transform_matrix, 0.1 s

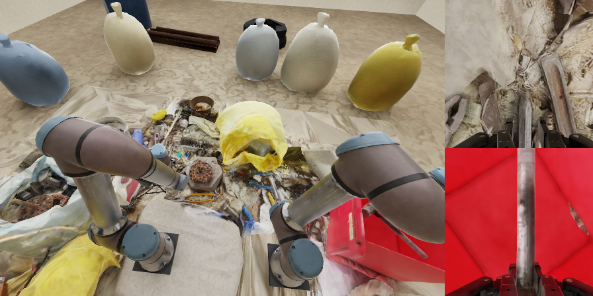R 244 -727 197, -8 11 -99, -62 78 13, 23. L 379 342 50, 0 0 -100, 80 60 0, 33. Camera -117 4 1051, 62 4 -78, 9 -100 2
right matrix: -0.785 -0.615 -0.075 0.244 -0.620 0.777 0.112 -0.727 -0.010 0.134 -0.991 0.197; gripper: 0.023
left matrix: -0.595 0.804 -0.001 0.379 0.804 0.595 0.001 0.342 0.002 0.000 -1.000 0.050; gripper: 0.033

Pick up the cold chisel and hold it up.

right matrix: -0.789 -0.610 -0.075 0.243 -0.614 0.779 0.124 -0.723 -0.017 0.144 -0.989 0.105; gripper: 0.000
left matrix: -0.596 0.803 -0.001 0.378 0.803 0.596 0.002 0.344 0.002 0.000 -1.000 0.021
